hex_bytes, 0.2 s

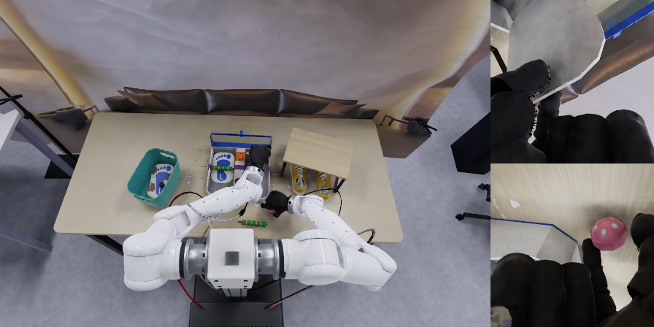R 134 1257 464, -15 98 -14, 65 0 -76, 36, tips -47 -122 198, -26 -164 198, -42 -128 96, -29 -131 86, -8 -124 84. L 88 1107 673, 28 84 47, 3 -49 87, 2, tips -2 150 191, -5 153 177, -28 134 93, -16 135 89, 2 128 78. Camera 1279, 1 87 49, 100 -1 0

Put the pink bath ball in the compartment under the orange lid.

80380082580080080094A80080080080080080080080080080080080080080080083579D8B7800800800FFF800800800800800800800800800800800800800800800
